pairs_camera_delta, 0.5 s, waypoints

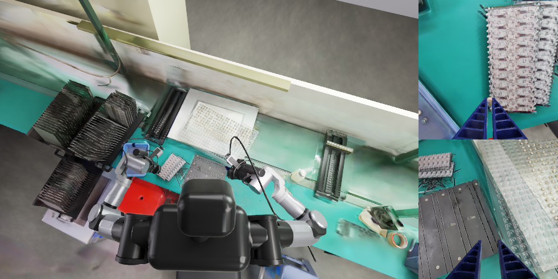R 99 141 1197, -53 -16 83, 65 -71 28, 22. L -313 164 1300, 19 15 97, 80 55 -24, 8. Camera 1330, -1 -38 -93

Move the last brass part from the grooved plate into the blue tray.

R: position x=+0 y=+0 z=+0 rotation rx=+0.1 ry=+0.0 rz=+0.0 grip=+1 | L: position x=-108 y=-4 z=+19 rotation rx=-0.1 ry=-2.3 rz=-4.6 grip=-8
